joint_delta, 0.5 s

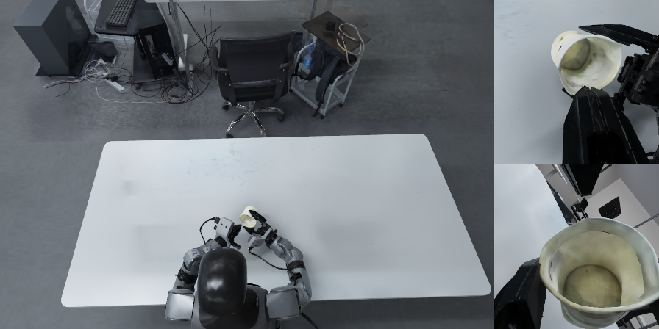R joints -24 -22 14 32 -39 -50 -5, 332 -47 102, 67 74 7, 34 -39 85, 65. L joints -24 15 -13 -40 -52 72 25, 286 -15 127, 69 -58 -43, -56 -81 19, 0. Camera -105 -48 1196, 53 0 -85, -1 -100 -1

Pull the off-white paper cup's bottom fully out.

R433484524684351397252496 L446500448552529498497500
